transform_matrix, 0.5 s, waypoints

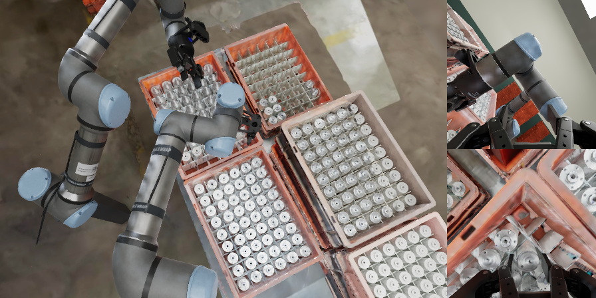R 633 12 204, 0 -2 -100, -85 -53 1, 45. L 601 163 421, -39 -91 14, -45 32 83, 63. Camera 370 -273 1265, 19 24 -95, 78 -63 0
right matrix: 0.527 -0.850 0.002 0.633 -0.850 -0.527 -0.017 0.012 0.015 0.008 -1.000 0.204; gripper: 0.045
left matrix: 0.804 -0.452 -0.386 0.601 -0.259 0.319 -0.912 0.163 0.535 0.833 0.140 0.421; gripper: 0.063

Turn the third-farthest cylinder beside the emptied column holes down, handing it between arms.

right matrix: 0.527 -0.850 0.000 0.626 -0.850 -0.527 -0.018 0.014 0.016 0.010 -1.000 0.228; gripper: 0.040
left matrix: 0.803 -0.453 -0.386 0.601 -0.259 0.319 -0.912 0.163 0.536 0.832 0.139 0.421; gripper: 0.062
